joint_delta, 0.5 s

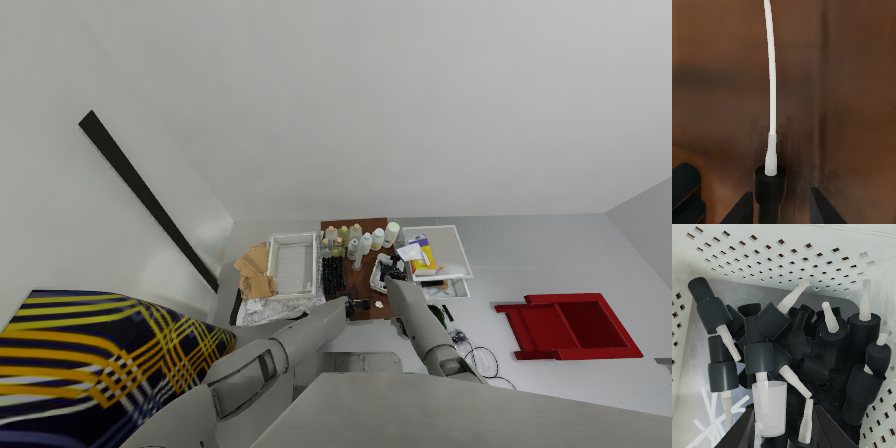R joints -4 -3 10 53 -25 -25 -20, 516 -209 58, 45 -12 -89, -24 -97 1, 27. L joints 14 15 -68 -57 -23 32 16, 387 4 28, 32 -10 -94, -95 -3 -32, 27. Torso joints -342. Base. Camera 160 61 1086, 54 0 -84, -1 -100 0

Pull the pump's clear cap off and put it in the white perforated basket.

R595507496675498438449501 L480594493296492601544501 B500500500
